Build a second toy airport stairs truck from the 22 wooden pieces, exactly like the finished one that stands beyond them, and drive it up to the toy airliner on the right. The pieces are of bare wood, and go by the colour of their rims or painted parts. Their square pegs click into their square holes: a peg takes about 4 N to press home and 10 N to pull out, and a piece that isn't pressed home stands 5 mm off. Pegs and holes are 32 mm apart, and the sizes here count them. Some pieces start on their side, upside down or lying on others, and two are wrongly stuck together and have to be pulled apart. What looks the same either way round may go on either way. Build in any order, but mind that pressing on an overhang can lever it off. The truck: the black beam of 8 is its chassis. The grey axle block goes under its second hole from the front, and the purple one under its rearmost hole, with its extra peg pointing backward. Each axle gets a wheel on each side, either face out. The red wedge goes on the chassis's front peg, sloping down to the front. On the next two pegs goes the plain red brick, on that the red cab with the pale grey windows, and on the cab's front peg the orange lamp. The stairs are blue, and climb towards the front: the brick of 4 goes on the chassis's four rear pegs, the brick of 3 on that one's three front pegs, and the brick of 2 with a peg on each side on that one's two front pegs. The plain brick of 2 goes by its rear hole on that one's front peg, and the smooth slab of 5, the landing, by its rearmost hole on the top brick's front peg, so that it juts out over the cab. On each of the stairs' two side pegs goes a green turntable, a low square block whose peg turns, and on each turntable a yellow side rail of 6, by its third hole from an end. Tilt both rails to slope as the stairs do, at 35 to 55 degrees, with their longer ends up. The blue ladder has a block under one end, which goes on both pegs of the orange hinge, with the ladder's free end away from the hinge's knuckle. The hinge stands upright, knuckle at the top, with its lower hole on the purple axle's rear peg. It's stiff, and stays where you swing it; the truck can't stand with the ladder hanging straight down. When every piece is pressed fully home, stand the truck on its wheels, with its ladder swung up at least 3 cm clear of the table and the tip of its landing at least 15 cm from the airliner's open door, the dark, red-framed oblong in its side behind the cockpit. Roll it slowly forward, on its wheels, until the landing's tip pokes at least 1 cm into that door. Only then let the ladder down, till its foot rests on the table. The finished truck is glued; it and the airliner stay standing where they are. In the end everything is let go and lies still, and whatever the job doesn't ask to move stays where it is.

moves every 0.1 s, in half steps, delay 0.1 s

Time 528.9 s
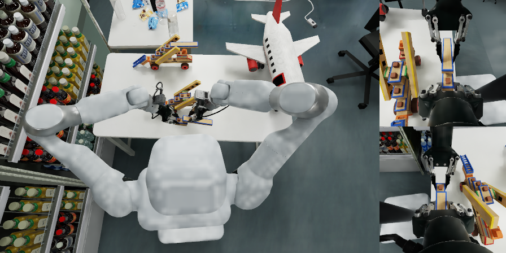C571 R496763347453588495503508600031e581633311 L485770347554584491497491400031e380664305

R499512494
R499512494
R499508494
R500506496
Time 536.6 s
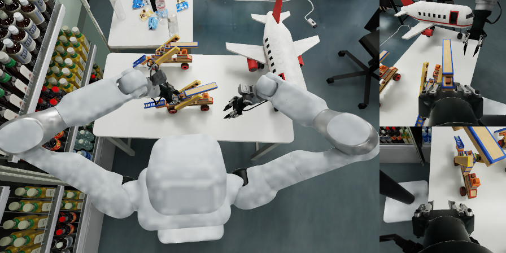C571 R541755350454589495502507600041e610640286 L491728362553582521538499408031e385639289

L521506568503514492490e550482541
L510514570502514494490
L510532561500512493490
L513548551501514491490
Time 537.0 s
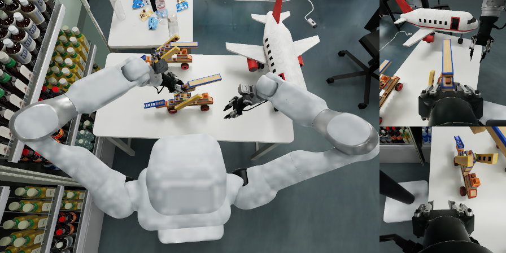C571 R541755350454589495502507600041e610640286 L495729375559579518530499405031e393638297

L510556540501514491490
L505562529501514491490
L504566519501514491490
L501566513500512493490
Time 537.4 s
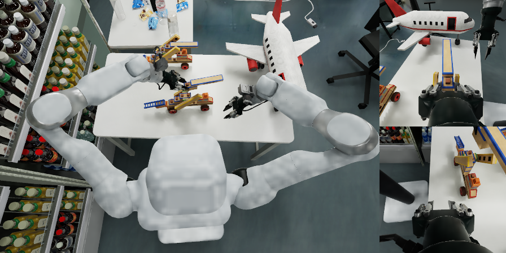C571 R541755350454589495502507600041e610640286 L497742382566574511518499402031e395647308

L500542507500508496490
Re507508500 L500532504
Re508508498 L502530504502504497490
L501532503e493532515
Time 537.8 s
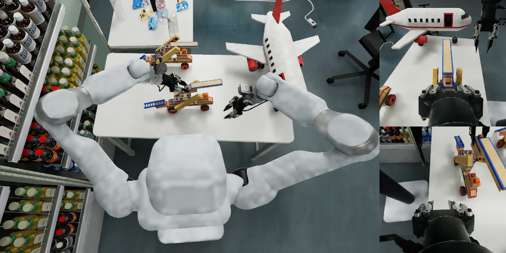C571 R541755350454589495502507600041e610640286 L498750383569572508513499401031e395653312

L499526502499504497490e492528512
L502516504
L502514504
L502514501501502498490
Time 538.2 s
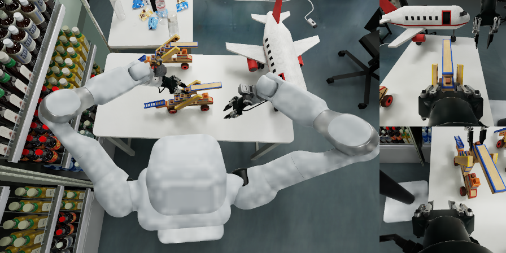C571 R541755350454589495502507600041e610641286 L497754383569572507511499401031e394657314

L501514503
L501514503501502498490
L502510501
L500506500
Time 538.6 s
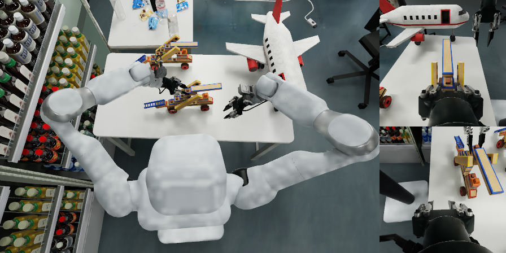C571 R541755350454589495502507600041e611641286 L498757383570571506509499400031e395658316

hold
hold
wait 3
L500500500501502503490
L502502501498502506490
